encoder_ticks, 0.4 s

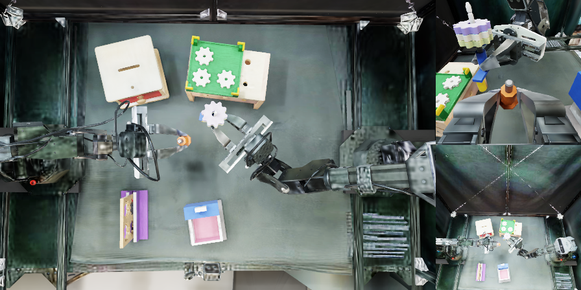R joints 8 7 39 -121 64 144, 98 -3 218, 66 75 -1, -75 66 0, 17. L joints 9 -21 53 23 -13 -16, 45 69 212, 5 -93 -35, -100 -3 -8, 20. Camera -2 2 884, 6 -2 -100, 0 -100 2
2136,2125,2494,669,2773,3691,17,2151,1815,2653,2313,1899,1867,20

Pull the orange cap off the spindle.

2136,2124,2494,669,2773,3691,0,2163,1925,2664,2333,1833,1858,0
